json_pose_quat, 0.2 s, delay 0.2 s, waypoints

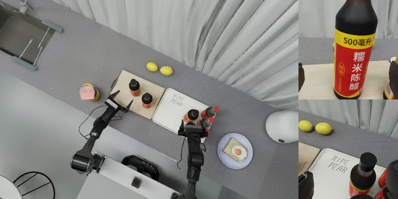R 426 -129 314, 77 30 -56, 37 -93 1, 79. L 429 277 140, 96 -21 -18, -21 -98 2, 98. Camera 228 19 1418, 19 9 -98, 43 -90 0
{"right": {"position": [0.426, -0.129, 0.314], "rotation": [0.083, -0.867, -0.169, -0.461], "gripper": 0.079}, "left": {"position": [0.429, 0.277, 0.140], "rotation": [0.076, 0.764, -0.072, 0.637], "gripper": 0.098}}

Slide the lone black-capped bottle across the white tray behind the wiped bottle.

{"right": {"position": [0.479, -0.143, 0.264], "rotation": [0.059, -0.905, -0.136, -0.399], "gripper": 0.058}, "left": {"rotation": [0.073, 0.766, -0.079, 0.634], "gripper": 0.099}}
